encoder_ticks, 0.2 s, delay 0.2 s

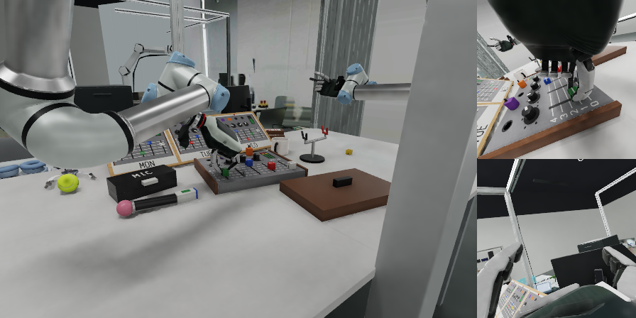R joints 85 -81 83 -190 -81 5, 771 -800 395, 59 71 37, 80 -53 -27, 94, tips 37 78 213, 34 190 206, 11 102 144, -14 105 142, -31 108 141. L joints -37 -129 -103 28 138 151, 412 87 59, 17 -4 -98, -20 -98 0, 23, tips -29 100 210, -31 137 211, -14 98 148, 10 103 143, 26 109 141. Camera -361 557 398, 78 -54 -31, -57 -82 0
3020,1121,2998,-118,1124,2099,94,37,78,213,34,190,206,11,102,144,-14,105,142,-31,108,141,1627,579,875,2372,3614,3766,23,-29,100,210,-31,137,211,-14,98,148,10,103,143,26,109,141

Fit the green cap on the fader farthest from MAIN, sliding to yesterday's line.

3020,1121,2998,-118,1124,2099,94,37,78,213,34,190,206,11,102,144,-14,105,142,-31,108,141,1633,586,863,2379,3609,3770,45,-29,100,210,-31,138,211,-14,98,148,10,103,143,26,109,141
